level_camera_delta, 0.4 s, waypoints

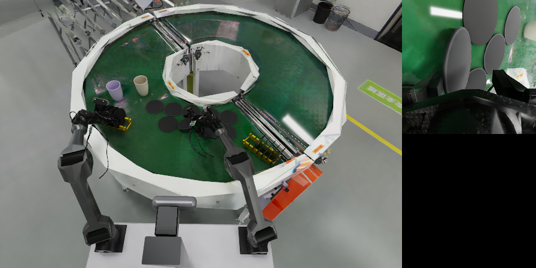R -33 945 725, -53 67 53, -47 -74 47, 61. L -434 906 713, 26 73 63, -95 9 29, 17. Camera 1011, 2 83 56, 100 -3 0

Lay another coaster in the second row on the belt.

R506498493501501499523 L501505503500501500483
